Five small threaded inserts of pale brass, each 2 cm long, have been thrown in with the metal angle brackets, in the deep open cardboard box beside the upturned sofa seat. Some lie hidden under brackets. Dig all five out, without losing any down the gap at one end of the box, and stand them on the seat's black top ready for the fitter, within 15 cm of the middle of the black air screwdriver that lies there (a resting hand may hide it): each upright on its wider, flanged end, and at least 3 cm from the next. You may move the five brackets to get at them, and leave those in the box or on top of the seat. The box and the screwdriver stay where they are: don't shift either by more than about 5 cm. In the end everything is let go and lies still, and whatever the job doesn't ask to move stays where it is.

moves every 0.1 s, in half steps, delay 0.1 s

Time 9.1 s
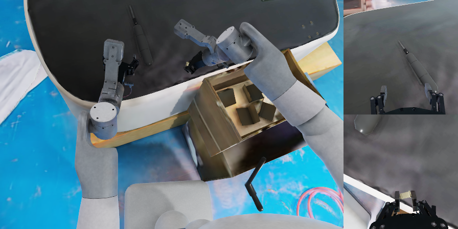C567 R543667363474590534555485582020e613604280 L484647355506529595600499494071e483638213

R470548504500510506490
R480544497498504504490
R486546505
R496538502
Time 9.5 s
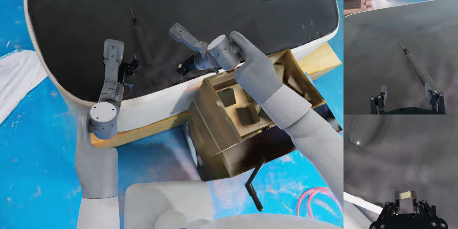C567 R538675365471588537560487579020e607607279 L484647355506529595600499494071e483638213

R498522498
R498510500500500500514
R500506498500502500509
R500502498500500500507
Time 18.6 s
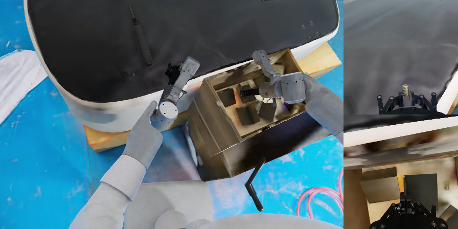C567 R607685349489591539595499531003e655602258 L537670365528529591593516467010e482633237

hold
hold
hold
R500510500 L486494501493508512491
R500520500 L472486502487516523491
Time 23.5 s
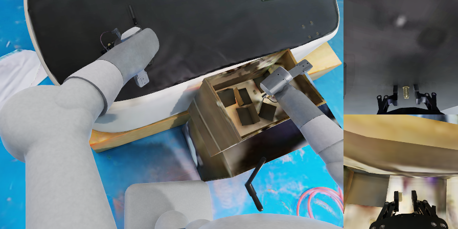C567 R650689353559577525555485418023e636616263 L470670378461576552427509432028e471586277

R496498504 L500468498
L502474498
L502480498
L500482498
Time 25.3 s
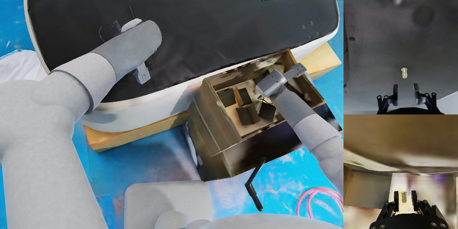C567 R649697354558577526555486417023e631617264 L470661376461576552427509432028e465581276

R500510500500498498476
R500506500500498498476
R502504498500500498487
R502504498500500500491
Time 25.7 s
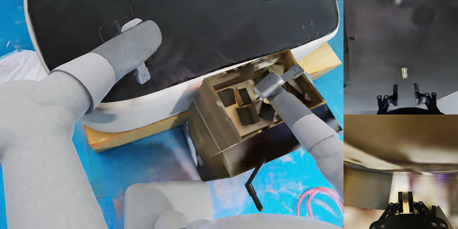C567 R649698354558577526555486418009e630617265 L470661376461576552427509432028e465581276

R502484498500500500491
R502464498500500500491
R502452500
R504452498
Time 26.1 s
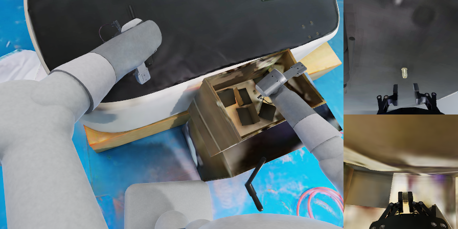C567 R649694354558577526555486418009e632616264 L470661376461576552427509432028e465581276

R504472498
R504494498
R502504496
R502502496
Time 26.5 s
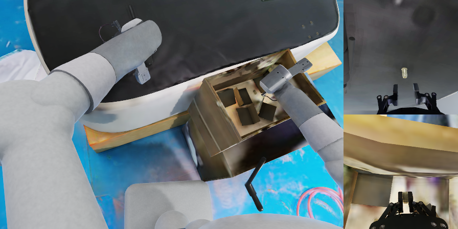C567 R649688354558577526555487418009e635615263 L470661376461576552427509432028e465581276

R502502496
R502502496
R502502496
hold
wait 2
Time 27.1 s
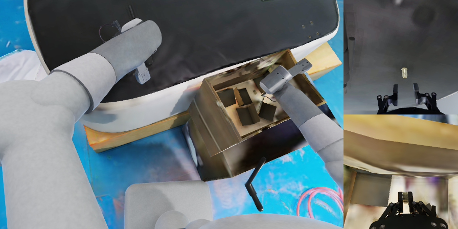C567 R649689354558577526555486418009e636616262 L470661376461576552427509432028e465581276

hold
R464472500506486502491
R428444498514470503491
R408436497516464503491
R411440493514468501491
R406440497514470503491
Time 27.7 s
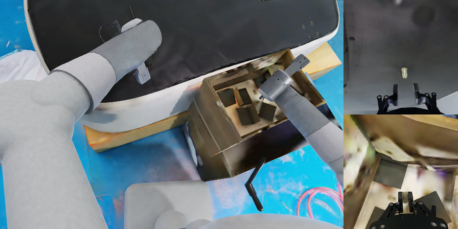C567 R635678354550575543570494429009e642616257 L470661376461576552427509432028e465581276

R404440500512470505491
R416450503510476505491
R430460504508482504491e494506498
R434466506506484502491
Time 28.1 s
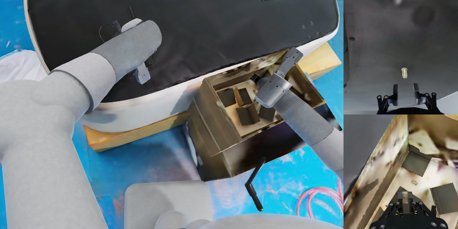C567 R617667354538572558582502443009e644616255 L470661376461576552427509432028e465581276

R454478503504490502491
R454476507504490502491
R442470509506488502491e491496515
R431464512506486504491e487490523
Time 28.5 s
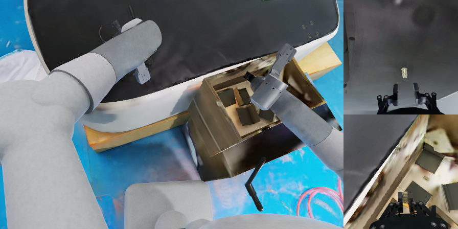C567 R607663354532571563587505450009e644614257 L470661376461576552427509432028e465581276

R452476507504492502491
R453474511506494502491
R443470515506490500491
R431464520506488500491
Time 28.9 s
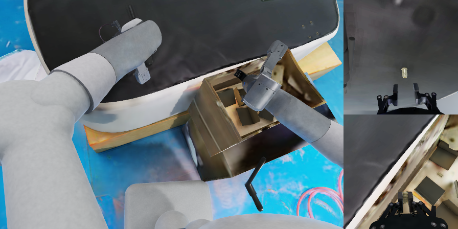C567 R595660355526570566590508457009e643610263 L470661376461576552427509432028e465581276

R453474517506492502491
R453476519506494502491
R439486514504492502491
R421486513504490502491
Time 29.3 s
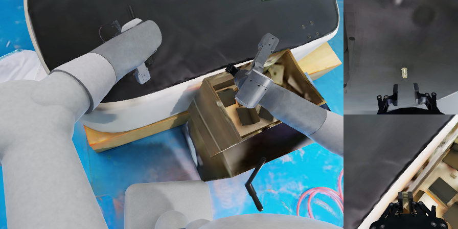C567 R584656357521569570592510462009e639605270 L470661376461576552427509432028e465581276

R449490511504494500491
R449494511504494500491
R439498514504494500491
R421498515504492502491
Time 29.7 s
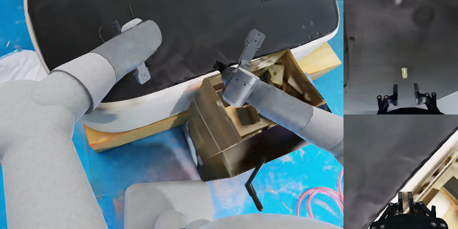C567 R573655359518567572594511467009e632606273 L470661376461576552427509432028e465581276

R447498511
R450506509
R441514513502496502491
R423518513504494502491
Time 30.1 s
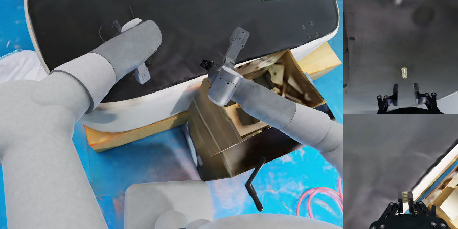C567 R561657361515567573595512470009e623608276 L470661376461576552427509432028e465581276

R452510509
R452518507
R449530511502498502491
R434538508
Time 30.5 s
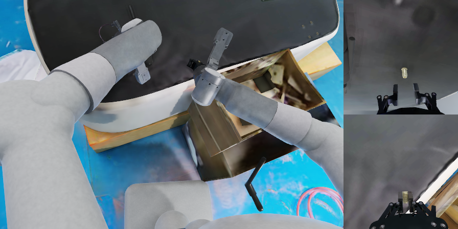C567 R551661363513565575595513472009e613609277 L470661376461576552427509432028e465581276

R458528502
R464534502502500500491
R462548506
R464546500502498500491
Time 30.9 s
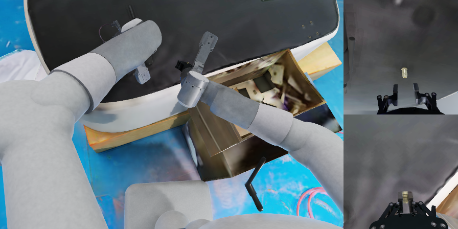C567 R542668365513564575595514472009e603611276 L470661376461576552427509432028e465581276

R478542503
R488546509
R494534504
R494516500
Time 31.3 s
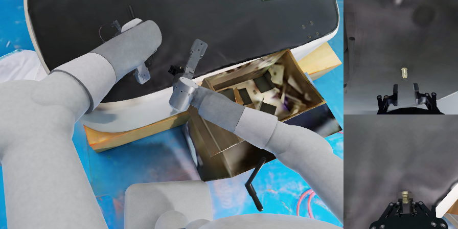C567 R538677366512564576595514473009e596612274 L470661376461576552427509432028e465581276

R496504502500500500517
R498502500500500500517
R498498500500500500514
R496496500502498500506
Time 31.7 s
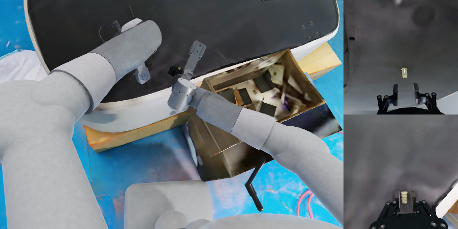C567 R539678366513564576595514472021e595612274 L470661376461576552427509432028e465581276

R498478496
R500462492e525486517
R504452494e527482518
R504444500
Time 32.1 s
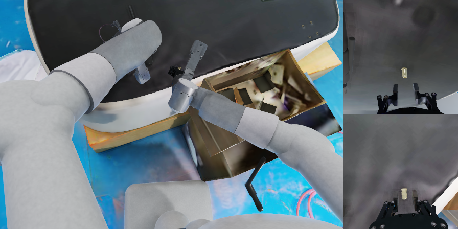C567 R538674364512564576595514473025e597611275 L470661376461576552427509432028e465581276

R500466500
R500486504
R500496504
R500496502
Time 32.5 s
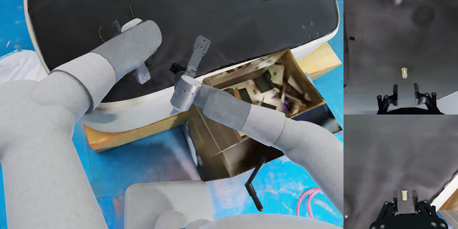C567 R539669363512564576595514473025e600610277 L470661376461576552427509432028e465581276

R500496502
R500496502
R500496504
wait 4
R520478497498502504500 L520498495501492490500
R542458494496502508500 L539496490501486478500
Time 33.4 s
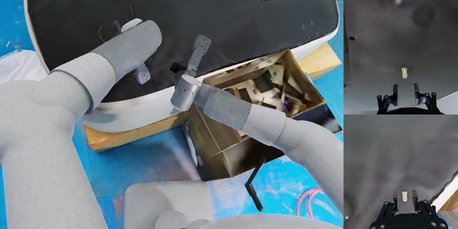C567 R539668363512564576595514473025e602610277 L471661376461576552428510431028e465581276

R546456499498502506500 L541498490501488480500
R552462497500502506505 L537498488501488480500
R556462491498502506505 L543500485501486478500
R554470493498504504500 L535498490501488482500
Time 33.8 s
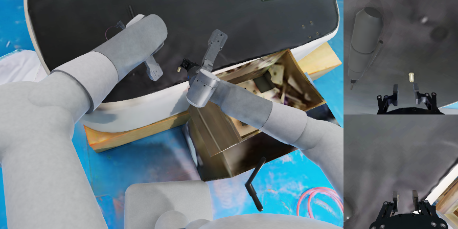C567 R548660362509566575594519472028e613608277 L479660374468581549438521425028e465581276

R556474491498504506500 L535500490501488480500
R561474486498506508500 L541500488503484476500
R561482488498506504500 L533500490501488480500
R559492487498506504500 L533502490501488480500
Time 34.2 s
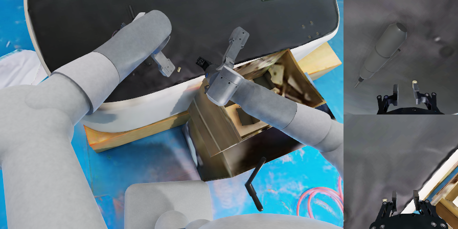C567 R559654360509567574592523469030e625607276 L487659372476585548450531419028e464583275

R567494484498508506500 L537502488503484478500
R563498486496508504500 L535502490503488480500
R563504484496508504500 L534502492503490480500
R567506484498510504500 L534502492503486478500
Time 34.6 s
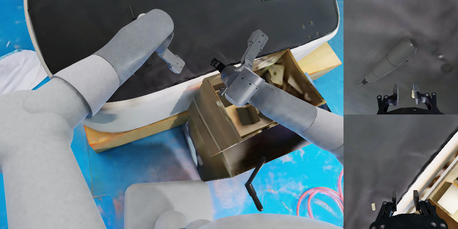C567 R571652358510568572590526464030e635606272 L494659370484587547463539416028e463585274

R561510484498510504500 L532504492503488480500
R559516485496510504505 L532504492503488480500
R567520484494514502505e539486480 L533504490503486478500e492510492
R561518488496512502500e533484486 L530504492503488480500
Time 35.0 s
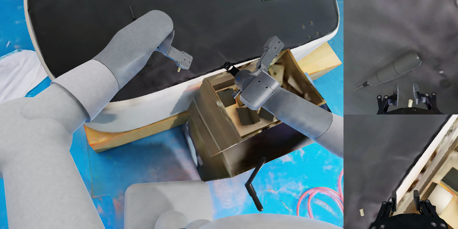C567 R583654355513570570586528457032e643605267 L500659369493588548478545414028e462587273

R560518493498512500500 L526504495503488482500
R566526490496516500500 L530506492505486478500
R555528489494514502500 L528504492503490480500
R556532493494518500500 L524506493503488480500
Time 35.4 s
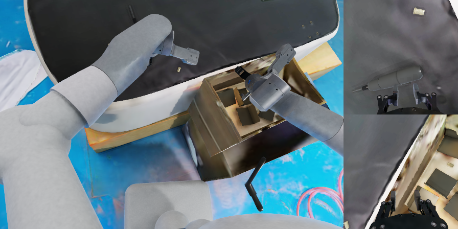C567 R595658353518572567581528448034e648603264 L506659367501587550493550413028e461590271

R562538494494522500500 L528504494505484478500
R552536493494518500500 L526508493503488482500
R552538493492518500500 L526508493505488480500
R556546497492524500500e498496504 L530508494506484474500
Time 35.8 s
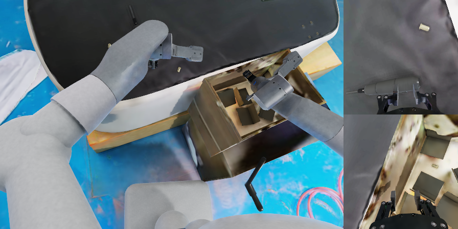C567 R605664353526575561573526437034e650604262 L511660367509584553509552415028e460595268

R544536497494518498500e496492508 L522510493503488480500
R532526504494516498500 L522512493503488480500
R534530504494520500500 L528508496506484474500
R530530502494518500500 L532516492506482470500
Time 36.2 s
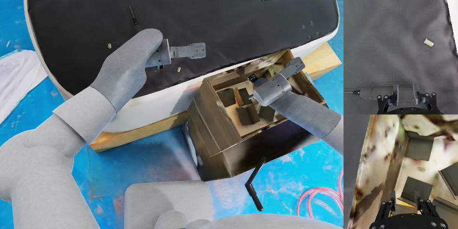C567 R615671353534578553564522426034e649604264 L516661366517580558526553419028e460602264

R522526501494514500500 L534516492506480470500
R518524501494514498500 L534516492508480469500
R516522501494514498500e485490519 L534516492508482469500
R514520503496514500500e485486523 L532518492508482469500
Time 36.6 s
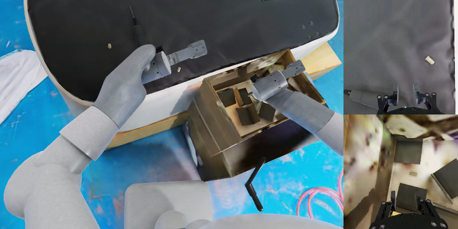C567 R619677353540580545555518419034e646605266 L522663366524571566548550428028e462612257

R517512511498512498500 L532516494508482469500
R514516507496512498500 L532518494508480469500
R512520505494514500500 L530518494510480469500
R514520505494516500500 L530520492510482469500
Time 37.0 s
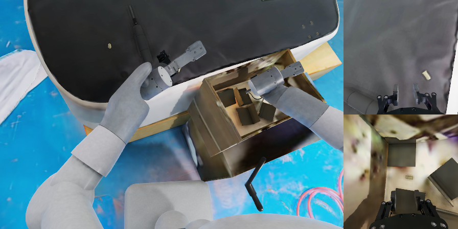C567 R623681354544581539547516413034e642604269 L527665366529560575568542440028e468622249

R512520505496514500500e475492521 L526520495510480471500
R510520505496514500500e473488524 L524522497510480471500
R515514511496516498500 L526522495512480471500
R511514511494516498500 L522524495511480475500
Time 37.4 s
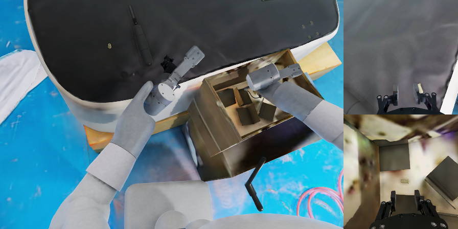C567 R626685354548582530537512408034e637603273 L532667366529546584583532454028e476630241

R506516508494512500500 L520522495507484478500
R504512506496510500500 L516516497507488482500
R502506502498506500500 L508512498503494490500
R500506502498506500500 L508512496504494492500
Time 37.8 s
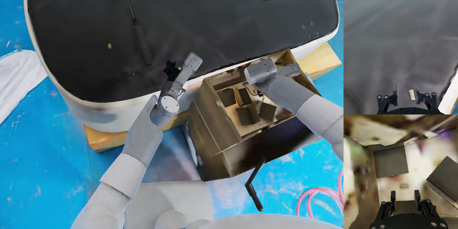C567 R628688356550583523529509405034e631604276 L536670366526537589591522465028e483633237

R504510504498508500500 L510508499507490488500
R504510506496510500500 L516516497507488486500
R502510504496508500500 L512514497505490488500
R498504504 L506510496502494494500
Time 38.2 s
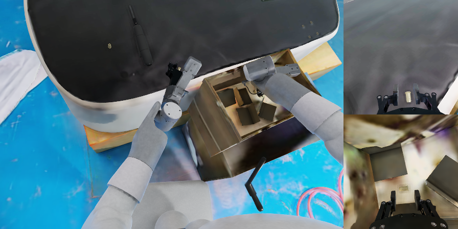C567 R629690356552584518524507403034e627604277 L538671366523529593595516472028e487635235

L502506498
hold
hold
hold
